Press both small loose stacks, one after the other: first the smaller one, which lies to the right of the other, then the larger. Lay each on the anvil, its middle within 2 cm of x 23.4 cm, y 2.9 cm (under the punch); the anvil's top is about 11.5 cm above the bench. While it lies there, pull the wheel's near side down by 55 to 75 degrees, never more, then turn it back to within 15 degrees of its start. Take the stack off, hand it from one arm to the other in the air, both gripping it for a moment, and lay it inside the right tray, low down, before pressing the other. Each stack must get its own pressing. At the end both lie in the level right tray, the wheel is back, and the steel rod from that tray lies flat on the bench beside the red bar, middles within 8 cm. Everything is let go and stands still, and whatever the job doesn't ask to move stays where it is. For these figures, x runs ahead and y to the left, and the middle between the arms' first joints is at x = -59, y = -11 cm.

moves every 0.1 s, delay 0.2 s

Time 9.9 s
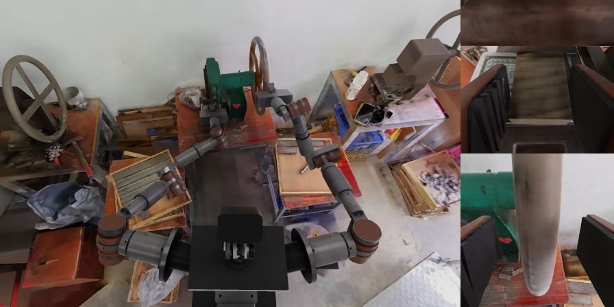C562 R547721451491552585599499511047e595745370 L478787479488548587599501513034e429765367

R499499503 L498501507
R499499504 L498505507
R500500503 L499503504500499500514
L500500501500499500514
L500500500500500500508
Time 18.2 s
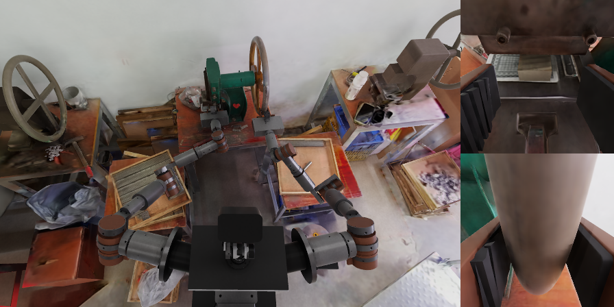C562 R547758453489508599599498511031e613789346 L480783472488548587599500514048e425765368

R500495498498500501500
R501491497497500501500
R500484497496500500500
R500480497495500499500
R499475497495500499500
R499473498494500499500
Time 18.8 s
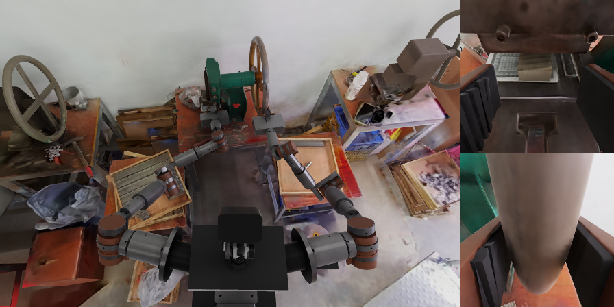C562 R547754452489514598599499511031e612786350 L480783472488548587599500514048e425765368

R499471500494499500500
R499471501494499500500
R500471503494500499500
R499472504494500499500
R498472506494500500500
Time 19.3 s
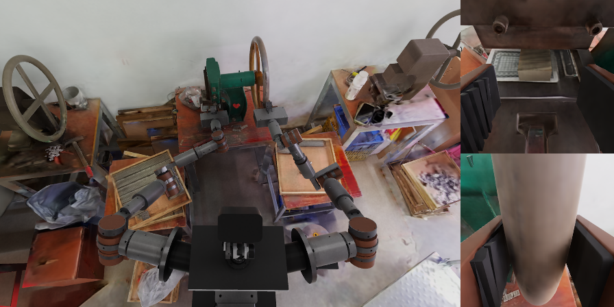C562 R547742451489528595599499512031e607774359 L480783472488548587599500514048e425765368

R498472507494500500500
R498473508494500500500
R498473510494500499500
R498475512494500499500
R498475512494500500500
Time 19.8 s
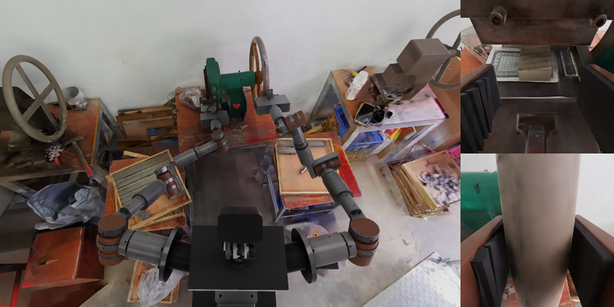C562 R547728455489540591599499512031e600757367 L480783472488548587599500514048e425765368

R498478512494500500500
R498480512494500499500
R498485510496500499500
R498488507497500500500
R499494504
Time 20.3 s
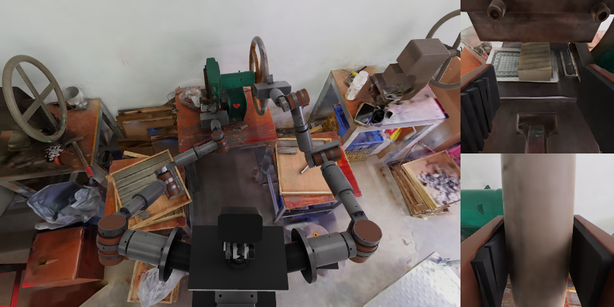C562 R546718461490551586599499512030e594741371 L480783472488548587599500514048e425765368

R500498501
hold
hold
R500499500501501500540 L498502505
R500499500501501500540 L497505510501501500500
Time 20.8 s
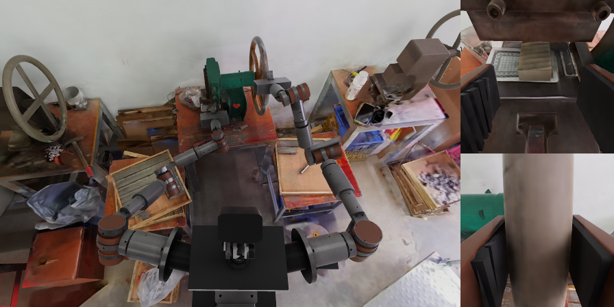C562 R546716463490553584599499512030e592736372 L480783472488548587599500514048e425765368

R500500499500500500522 L495507511
L495507511
L496506510
R500499499 L497503511
R500498497 L498502513
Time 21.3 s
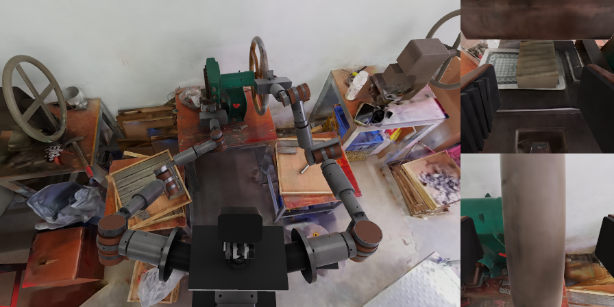C562 R546715463490552585599500511071e592736372 L478786477489547587599501513048e425764368

R500497496 L498502512
R501496496 L498502509
R501496495 L498503509
R500498497 L499502505500500499460
L500500501500500499460
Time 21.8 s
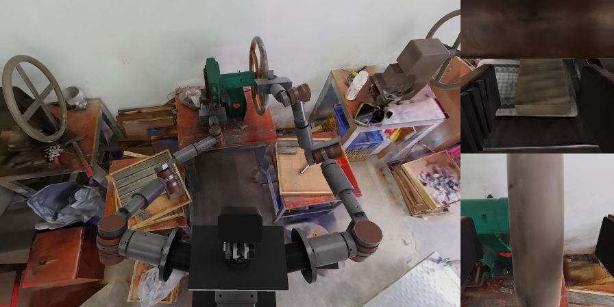C562 R546713461490551585599500511071e592736372 L477788483488547588599501513048e426762369

L500500500500500500466
L500500500500500500466
L500500500500500500466
R500497497 L501498497
R501496495 L501496494
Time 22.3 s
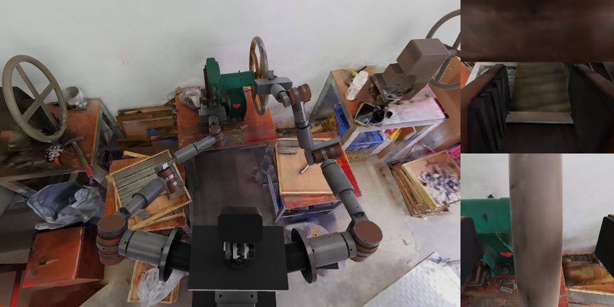C562 R546713461490551585599500511071e592736372 L476788484488547587599501513034e427761369

R501495494 L501497490
R501495493 L502498487
R501494493 L503499487
R500496496 L502499493
R502489487 L502491485
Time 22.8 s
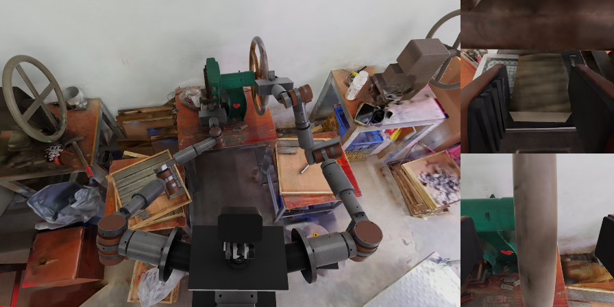C562 R547711458490551585599500511071e592735372 L477787479488547587599500513034e425764369

R504481475 L504483472
R503477472 L506481469
R503478472 L506480469
R502487485 L503489483
R500496497 L501498496
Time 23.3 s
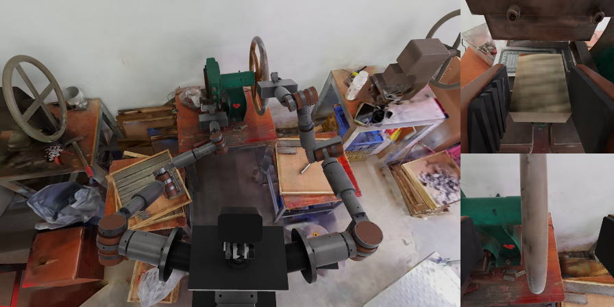C562 R548703447491552585599500511071e592731372 L479780467488547587599500513034e423767367

L500501500
hold
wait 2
L507504494500503501490e500506497
L528515477501510502490e502521487
L550528453501518504490e504538473
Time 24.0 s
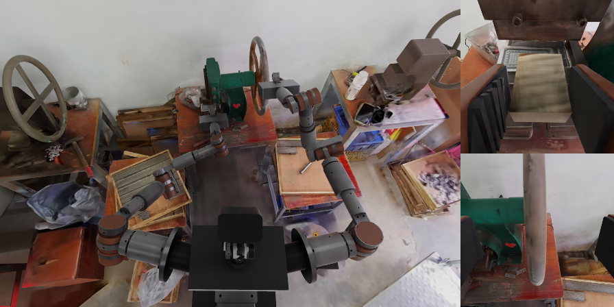C562 R548700444491551586599500511071e591729372 L480778464489547588599500512034e423770365

L565534430502524504490e506550460
L568532413503526501490e505555448
L563520403503526498490e505553441
L548508405503522496490e505546438
L532498417502517495490e504537441
